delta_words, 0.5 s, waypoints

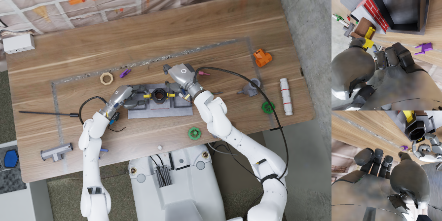R 4 1163 335, -37 92 15, 5 18 -98, 25, tips -47 -141 238, -46 -176 237, -11 -127 172, 11 -127 167, 23 -134 139. L -91 1278 281, 78 62 2, -4 1 100, 25, tips -71 147 219, -70 181 221, -32 148 127, -13 151 125, 2 166 111. Camera 1384, 0 99 16, 100 0 0

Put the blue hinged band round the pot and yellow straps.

R right 33 down 20 away 77 tipnear 1 cw 3 tipright 2 open 1t500500500i500500500 L left 38 up 47 near 24 tipnear 3 tipleft 3 open 2t500500500i500500500r500500500
